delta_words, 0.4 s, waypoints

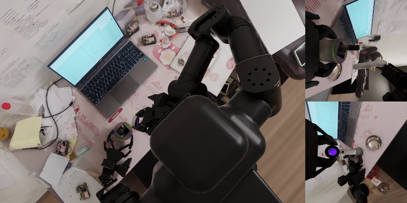R -61 993 34, -64 76 -7, -20 -26 -95, 44. L -137 1163 -9, 31 14 94, 95 0 -32, 83. Camera 1217, 0 99 11, 100 0 0

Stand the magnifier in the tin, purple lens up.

R left 32 up 14 near 30 tipaway 12 ccw 12 tipleft 6 close 13 L tipaway 0 close 11
